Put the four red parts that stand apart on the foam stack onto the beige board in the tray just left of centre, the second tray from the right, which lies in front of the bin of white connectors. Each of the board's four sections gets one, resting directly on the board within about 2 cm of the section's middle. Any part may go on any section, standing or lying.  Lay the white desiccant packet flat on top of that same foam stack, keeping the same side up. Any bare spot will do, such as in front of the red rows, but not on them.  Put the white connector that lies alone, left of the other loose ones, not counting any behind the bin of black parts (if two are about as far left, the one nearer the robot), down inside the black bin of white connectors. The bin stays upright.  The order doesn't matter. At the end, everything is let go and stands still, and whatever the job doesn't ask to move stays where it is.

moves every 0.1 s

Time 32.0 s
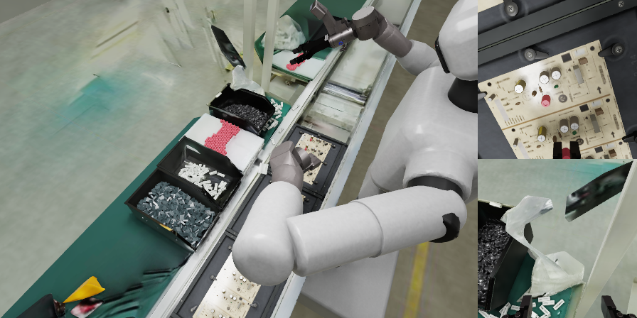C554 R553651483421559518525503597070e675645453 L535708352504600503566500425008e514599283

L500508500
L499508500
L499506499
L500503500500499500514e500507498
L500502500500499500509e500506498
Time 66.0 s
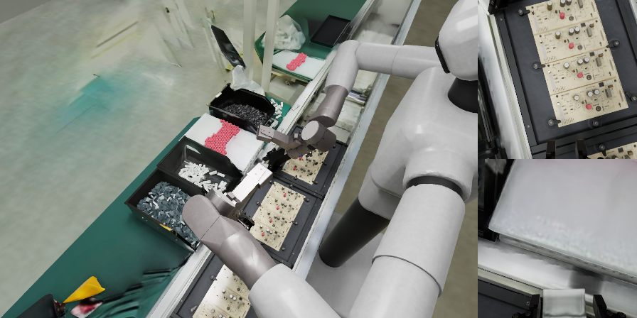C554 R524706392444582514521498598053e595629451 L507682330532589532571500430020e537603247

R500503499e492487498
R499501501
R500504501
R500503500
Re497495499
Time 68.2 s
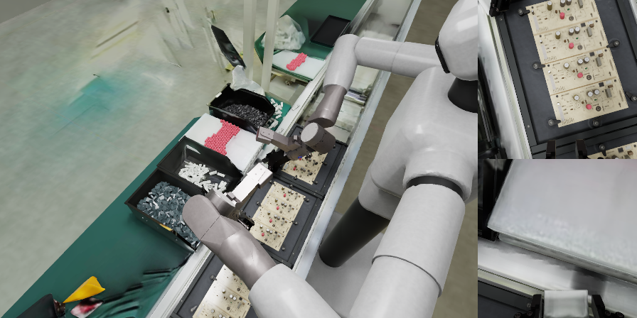C554 R523707392444582514521498598050e591624450 L507682330532589532571500430020e537603247

R502502500500500499495
R502502500500500499495
R502502501500500499495
R502502501500500499495
R501502501500500499495
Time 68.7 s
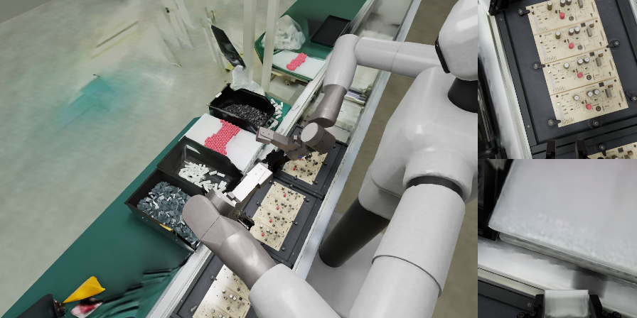C554 R523707392444582514521498598045e591624450 L507682330532589532571500430020e537603247

R501502501500500500495
R501502501500500500509
R502499501
R502496501
R501491501
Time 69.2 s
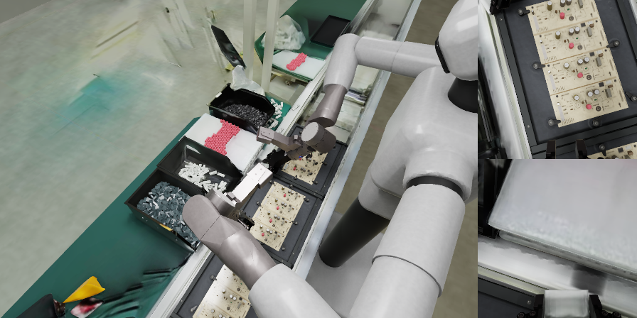C554 R524706392444582514521498598045e591623450 L507682330532589532571500430020e537603247

R499486501e495483500
R499484501e494479500
R498482500
R499489499
R499495500
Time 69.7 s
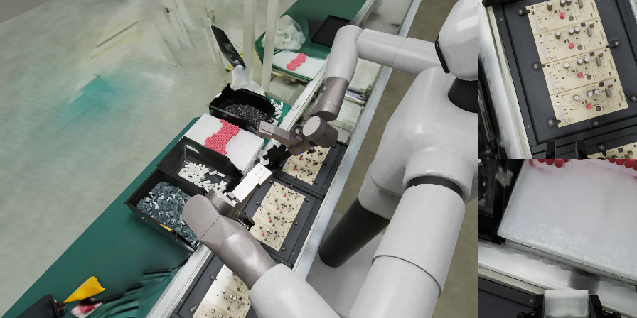C554 R523701392444582514521498598045e590616450 L507682330532589532571500430020e537603247

hold
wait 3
R500490500
R500481500
R497471500
R496466501e499475503
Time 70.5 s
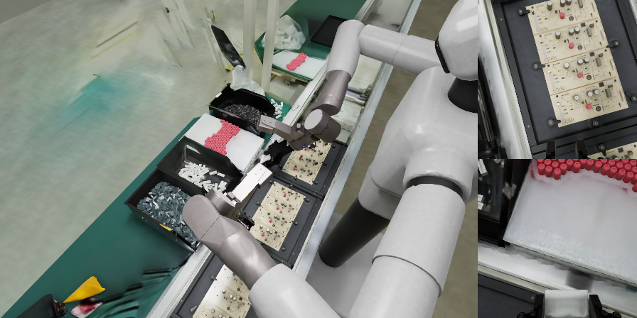C554 R524693392445582514521498598045e591613451 L507682330532589532571500430020e537603247

R484466507e500473502
R473469513
R467483518
R469496517
R479502513
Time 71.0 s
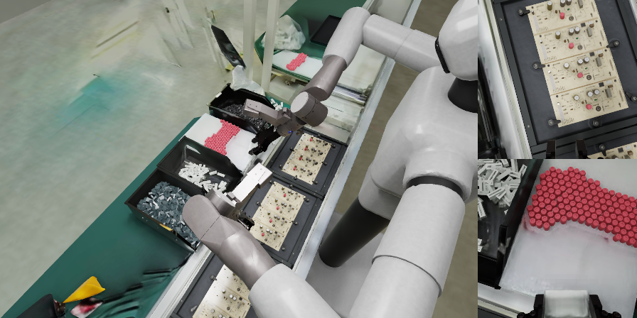C554 R512684398444582514521498598045e591605452 L507682330532589532571500430020e537603247

R484505509
R486508507
R489510506
R493507503e499511499
R496508502e500512500
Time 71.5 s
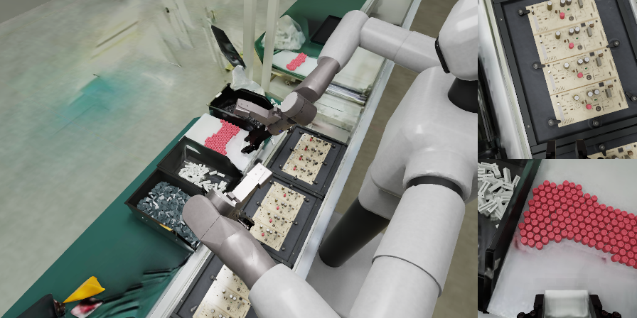C554 R506687401444582514520497598045e590607451 L507682330532589532571500430020e537603247

R498509501
R499509501
R499509501
R499507500
R500507500
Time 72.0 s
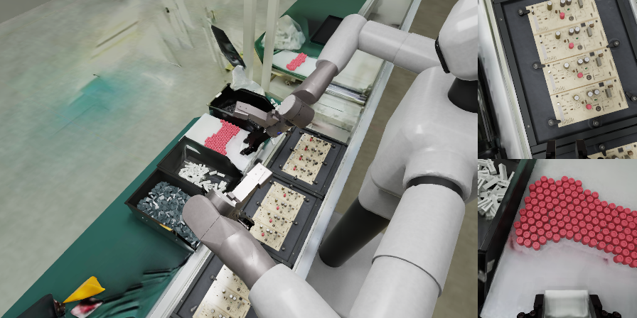C554 R505690402444582514521498598045e590610451 L507682330532589532571500430020e537603247

R500508499
R500506499500500500514
R500503499500500500509
hold
hold
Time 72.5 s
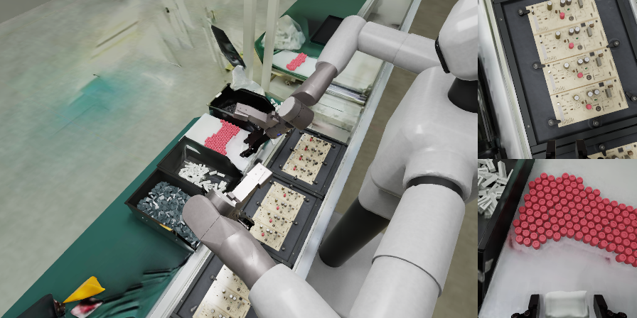C554 R505691402444582514521498598055e590610451 L507682330532589532571500430020e537603247

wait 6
R500492500
R500484500
R502473499
R505468499
R510465498
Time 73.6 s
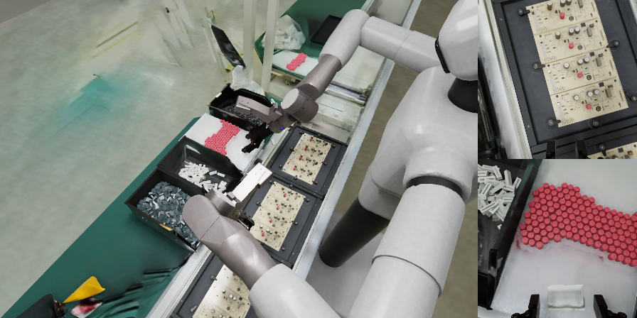C554 R508682401445582514521498598055e591606452 L507682330532589532571500430020e537603247

R515463497e509490509
R516466496e509491508
R515471495
R508483498
R501492500
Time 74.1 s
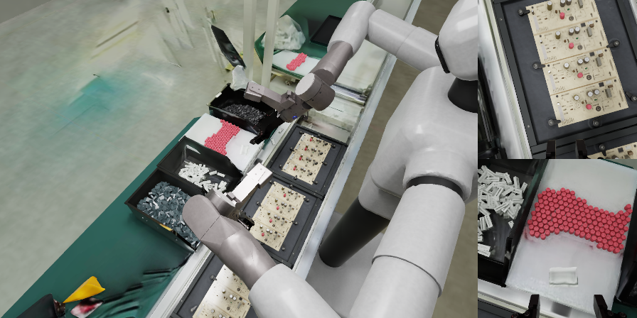C554 R514670399444582514521498598055e594602455 L507682330532589532571500430020e537603247

R500498501
R501498501
R501498501
R500498501
R500498501
R500498501
R500498501
R500498501
R500498501
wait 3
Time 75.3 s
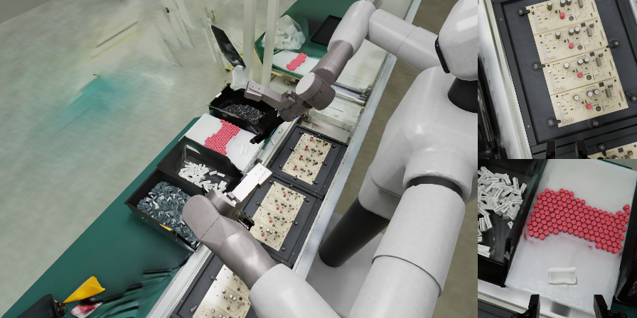C554 R514669400444582514521498598055e594602455 L507682330532589532571500430020e537603247

hold
hold
hold
hold
hold
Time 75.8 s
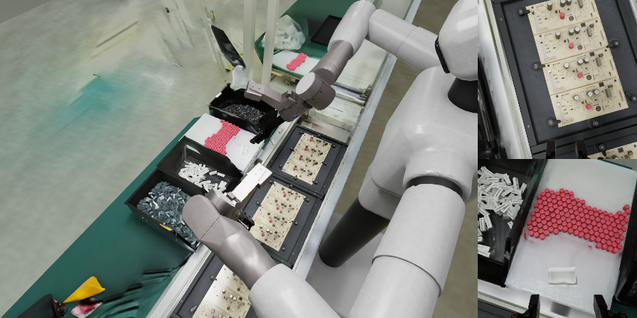C554 R514669400444582514521498598055e594602455 L507682330532589532571500430020e537603247

hold
hold
hold
hold
hold
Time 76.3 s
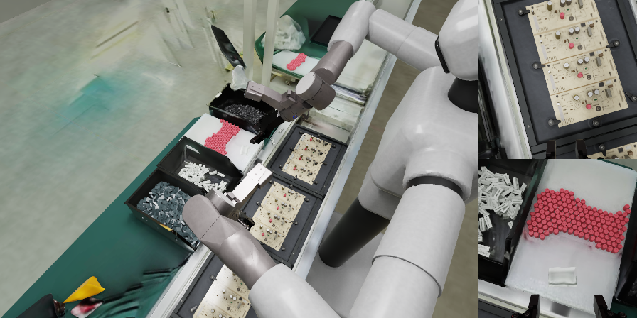C554 R514669400444582514521498598055e594602455 L507682330532589532571500430020e537603247

done
